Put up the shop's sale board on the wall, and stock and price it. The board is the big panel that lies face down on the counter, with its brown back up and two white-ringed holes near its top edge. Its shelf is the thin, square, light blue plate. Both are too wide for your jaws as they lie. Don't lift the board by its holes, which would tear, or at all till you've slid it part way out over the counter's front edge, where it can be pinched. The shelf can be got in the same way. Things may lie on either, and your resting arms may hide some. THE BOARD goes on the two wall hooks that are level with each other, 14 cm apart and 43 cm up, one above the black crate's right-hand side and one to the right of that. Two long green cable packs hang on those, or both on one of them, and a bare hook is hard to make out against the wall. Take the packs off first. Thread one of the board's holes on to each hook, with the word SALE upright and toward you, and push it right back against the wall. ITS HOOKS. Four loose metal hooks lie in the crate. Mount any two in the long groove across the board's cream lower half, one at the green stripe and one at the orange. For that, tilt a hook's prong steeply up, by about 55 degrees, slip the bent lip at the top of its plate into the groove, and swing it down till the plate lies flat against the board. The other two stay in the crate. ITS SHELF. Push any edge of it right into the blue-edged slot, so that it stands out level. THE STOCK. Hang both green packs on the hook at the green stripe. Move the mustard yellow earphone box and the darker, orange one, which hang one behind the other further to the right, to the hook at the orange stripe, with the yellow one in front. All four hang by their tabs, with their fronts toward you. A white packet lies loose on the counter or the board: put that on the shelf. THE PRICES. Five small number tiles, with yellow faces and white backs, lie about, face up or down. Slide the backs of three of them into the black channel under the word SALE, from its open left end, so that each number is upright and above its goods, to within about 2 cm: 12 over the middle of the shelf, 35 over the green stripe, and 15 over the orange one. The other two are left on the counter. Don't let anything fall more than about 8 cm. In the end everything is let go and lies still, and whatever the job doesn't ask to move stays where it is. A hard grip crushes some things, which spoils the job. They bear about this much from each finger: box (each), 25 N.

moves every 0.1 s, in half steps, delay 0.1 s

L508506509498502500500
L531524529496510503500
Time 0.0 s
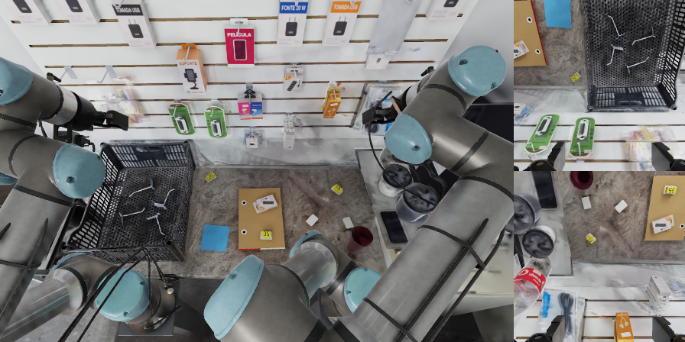C556 R576638379498588547400499498088 L397639376502587549400502501088

L571552561493524505500
L621590594487540510500
L673634620484556515500
L650618599486548512500
L689654601482558515500
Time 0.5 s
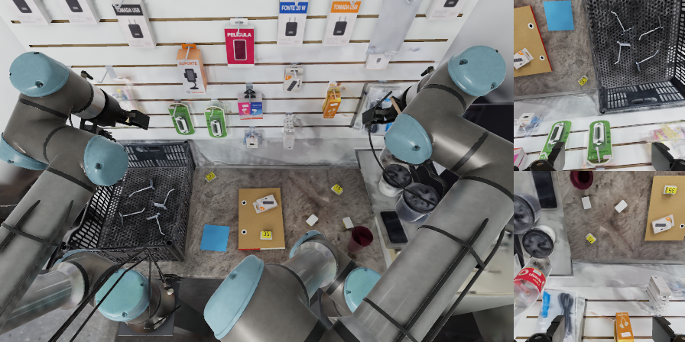C556 R576638379498588547400499498088 L409648386506589545401499515088

L728694593481570519500
L690664571484558515500
L730710556481572519500
L671660533486554514500
L711710512483568517500
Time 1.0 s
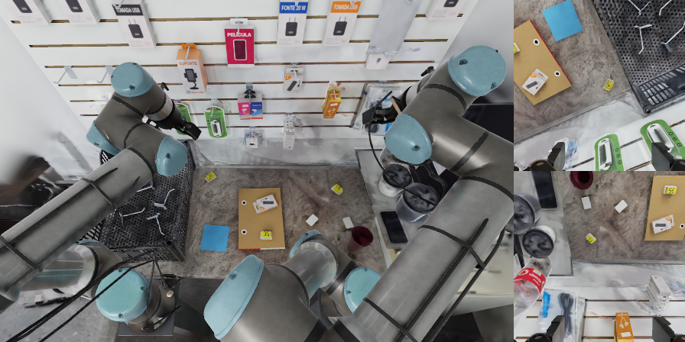C556 R576638379498588547400499498088 L442675400511594533413493548088

L660664502488552514500
L699718476484566517500
L652670473488552514500
L683722442484566517500
L638672449488552514500
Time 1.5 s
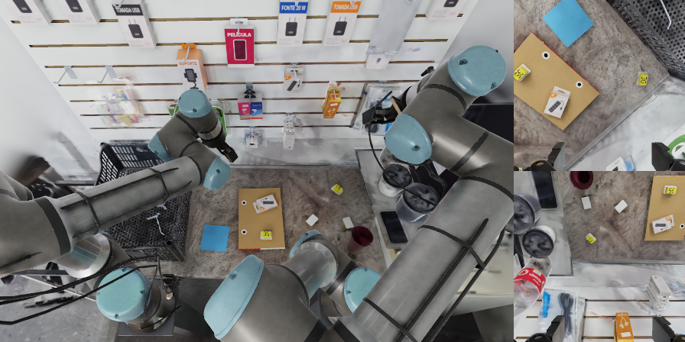C556 R576638379498588547400499498088 L469703399512597522432492573088

L659722416484566517500
L616672428488550514500
L629714394486564516500
L593664414490548512500
L598698383486560514500
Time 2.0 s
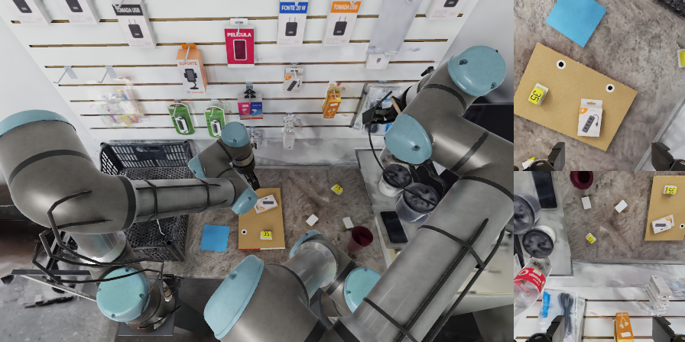C556 R576638379498588547400499498088 L488729389510599513455493589088

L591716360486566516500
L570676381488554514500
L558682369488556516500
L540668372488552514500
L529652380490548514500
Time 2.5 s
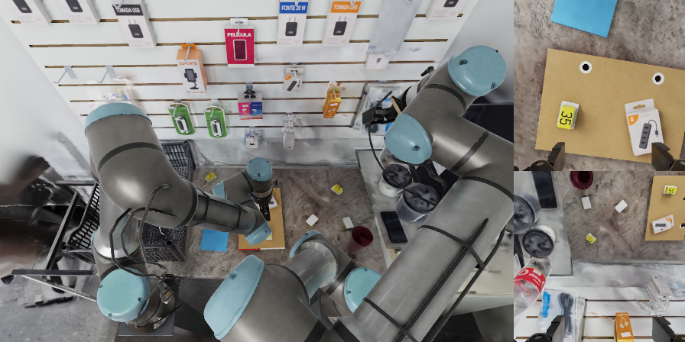C556 R576638379498588547400499498088 L501760369504600504486497599088

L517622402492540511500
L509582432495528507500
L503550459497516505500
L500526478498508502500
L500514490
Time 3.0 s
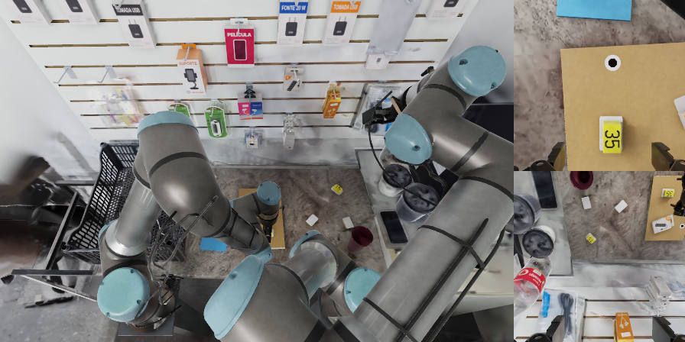C556 R576638379498588547400499498088 L503774358500600500502500600088

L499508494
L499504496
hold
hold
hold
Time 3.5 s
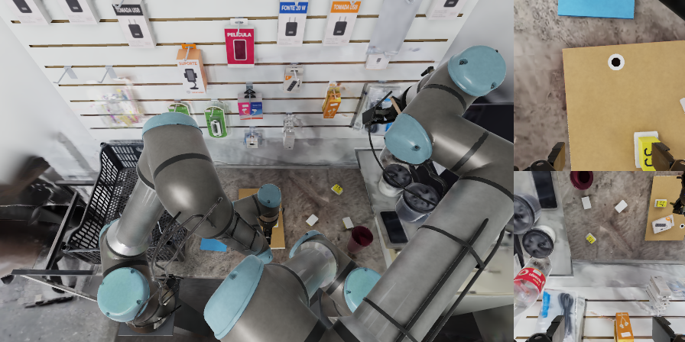C556 R576638379498588547400499498088 L503775357500600500503500600088

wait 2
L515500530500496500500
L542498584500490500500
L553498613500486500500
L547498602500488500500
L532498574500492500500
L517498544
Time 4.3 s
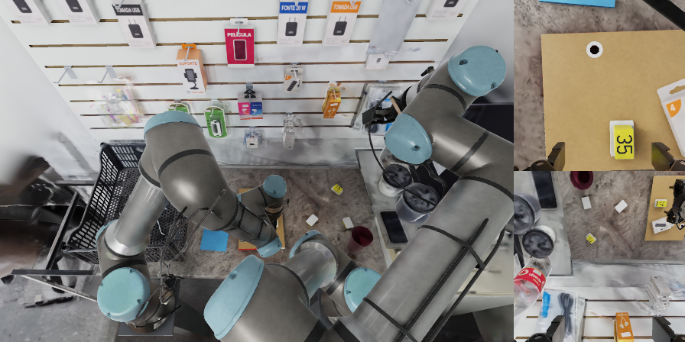C556 R576638379498588547400499498088 L508775367500600500499500600088

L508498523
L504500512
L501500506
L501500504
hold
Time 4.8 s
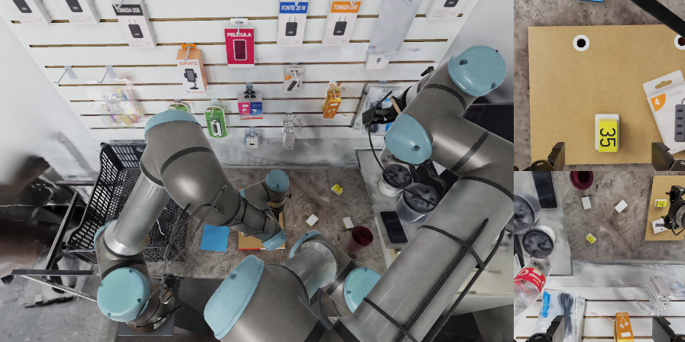C556 R576638379498588547400499498088 L510775371500600500498500600088

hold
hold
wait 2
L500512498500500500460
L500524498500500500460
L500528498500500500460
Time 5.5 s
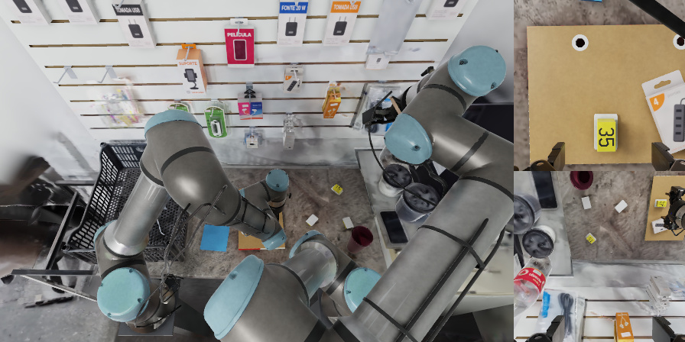C556 R576638379498588547400499498088 L510775371500600500497500600088

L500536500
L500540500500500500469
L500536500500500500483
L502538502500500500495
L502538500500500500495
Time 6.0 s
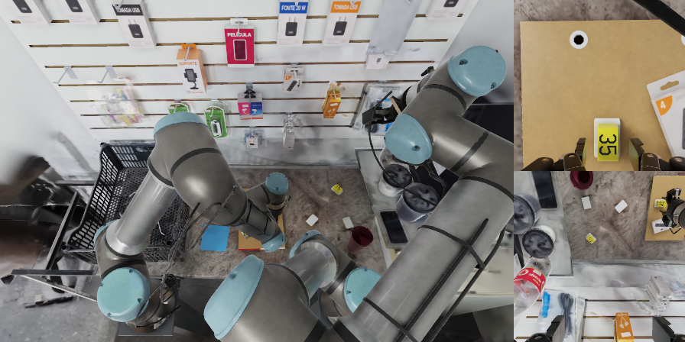C556 R576638379498588547400499498088 L510781371499600500497500600043

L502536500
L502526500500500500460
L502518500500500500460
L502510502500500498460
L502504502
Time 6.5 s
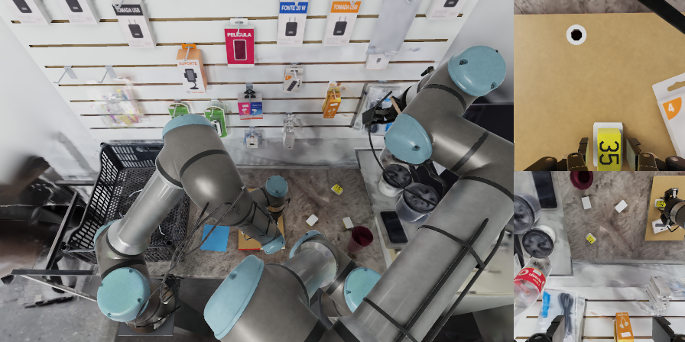C556 R576638379498588547400499498088 L510785371499600500497500600036

L502502502500500498471
L500502500500500500477
L500502500500500500477
L500502500500500500477
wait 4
L500490500
L500478500
L498474500
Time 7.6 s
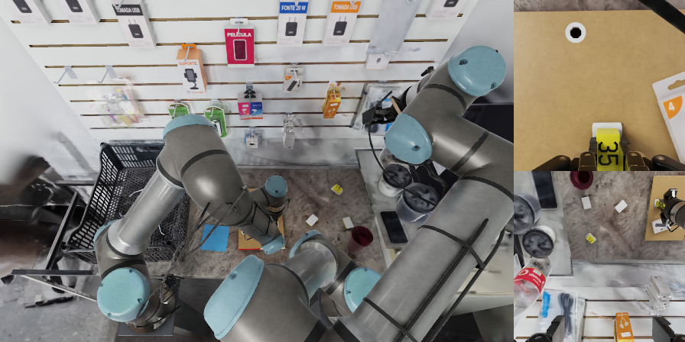C556 R576638379498588547400499498088 L510785371500600500497500600024

L500462500
L500458500
L500460500
L500458500
L500456500
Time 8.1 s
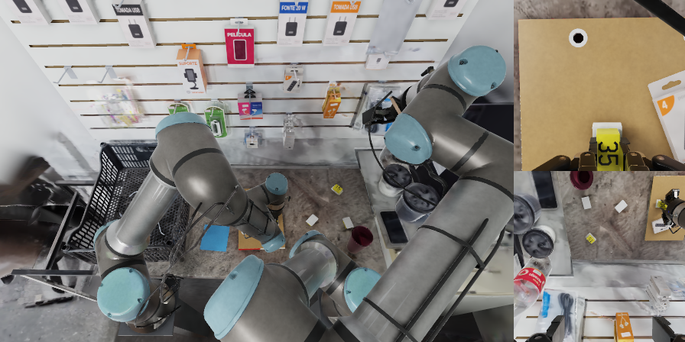C556 R576638379498588547400499498088 L510781371500600500497500600024

L500462500
L500470500
L500480500
L500488500
L500492502
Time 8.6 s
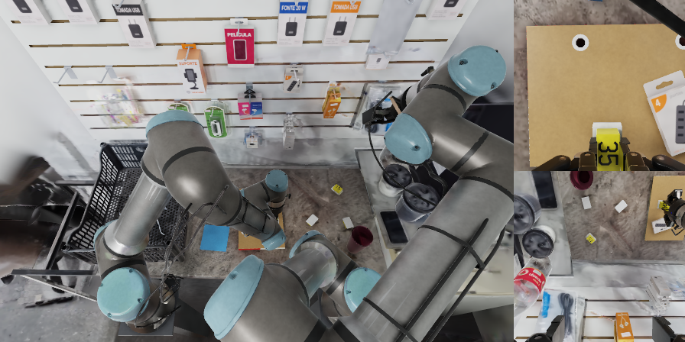C556 R576638379498588547400499498088 L510776371500600500497500600024

L502496502
L502496502
L502498502
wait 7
R496502501500494498500
R494504501499488496500
R488506502499480492500
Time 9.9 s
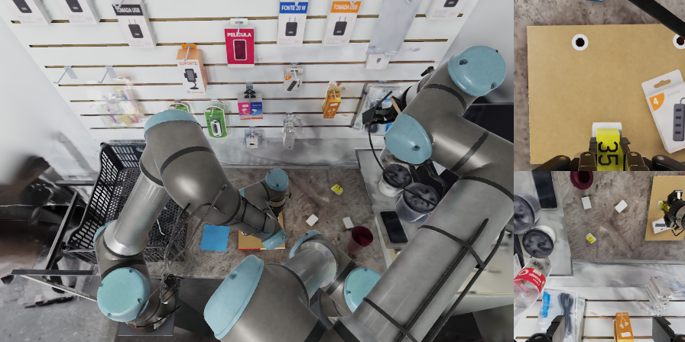C556 R576638379498588547400499497088 L510775371500600500497500600024

R482510501496472488500
R476512502495464485500
R472516503495454481500
R468518503495446479500
R462520502494438475500
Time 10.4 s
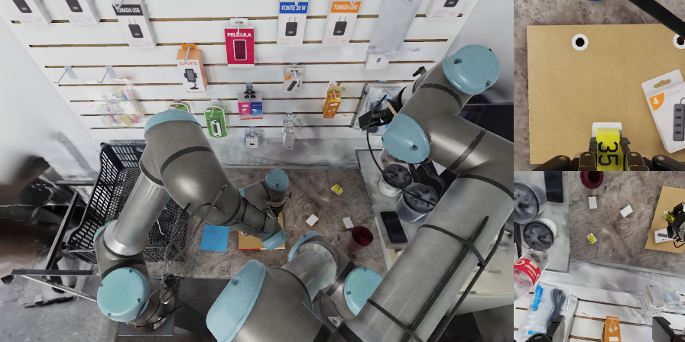C556 R574639379497589546402506482088 L510775371500600500497500600024

R458522503494432473500
R454526501493424471500
R449526500495418468500
R447528500495412466500
R445530499495406466500
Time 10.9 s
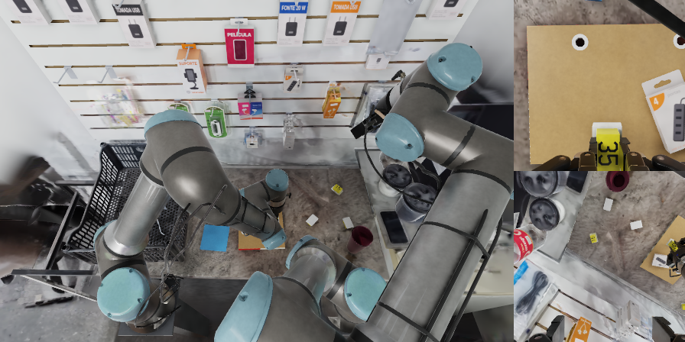C556 R567642379494591541416518448088 L510775371500600500497500600024

R441530497494402464500
R439532498494396464500
R436532494494392462500
R436534492496390462500
R434534491496386464500
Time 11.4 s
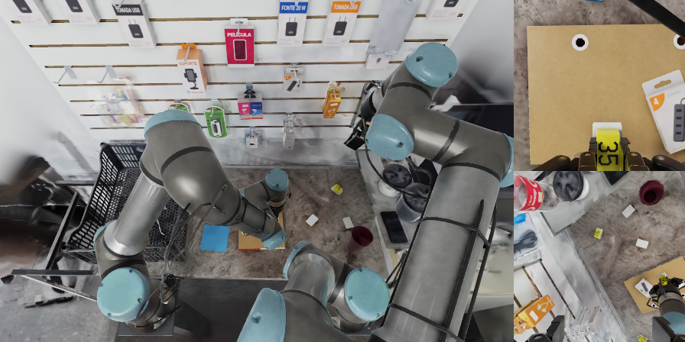C556 R557647379491594534463529412088 L510775371500600500497500600024

R434534491496386464500
R433532489497384466500
R433532487497382466500
R433532485497382466500
R433534485497382468500
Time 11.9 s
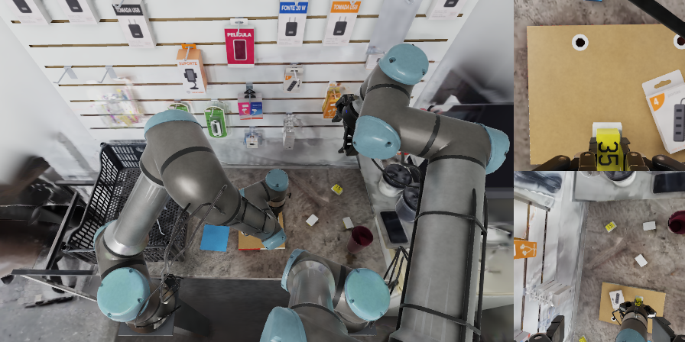C556 R548652377490596527525529407088 L510775371500600500497500600024

R434532482497382468500
R436532482497384470500
R438532480497386472500
R440530479498390474500
R442530479498392476500
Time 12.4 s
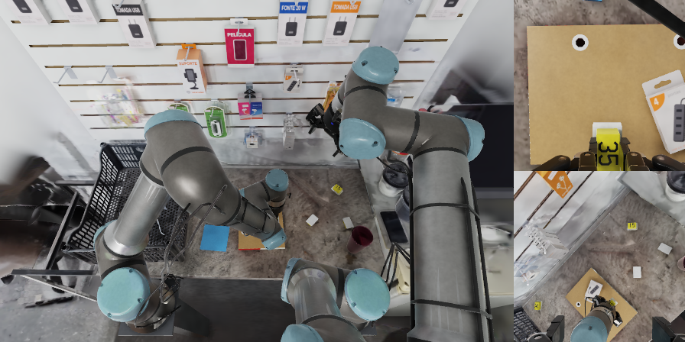C556 R539656375491597521573521435088 L510775371500600500497500600024

R446528478498396478500
R448526478498402478500
R452524477499406480500
R456522479497414482500
R458520480497420484500
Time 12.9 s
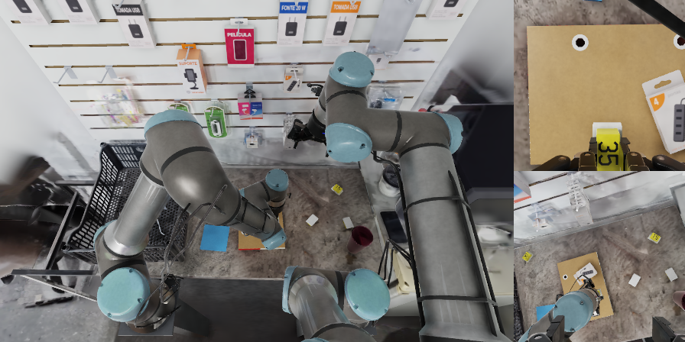C556 R531660372493598516598510481088 L510775371500600500497500600024

R463518482498428486500
R467516483498434486500
R471516484498444488500
R478514487498452490500
R482510489499462492500
